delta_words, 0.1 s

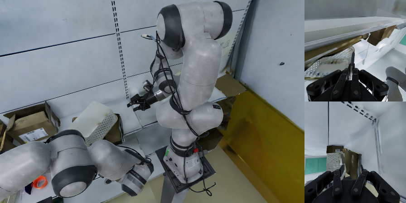R -126 765 661, -85 52 -11, 50 85 17, 60. L -328 791 410, -74 -54 40, -48 0 -88, 9. Camera 874, 0 73 68, 100 0 0

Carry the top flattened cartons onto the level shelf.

R right 0 close 1 L right 1 down 21 tipaway 1 cw 1 tipleft 3 close 9
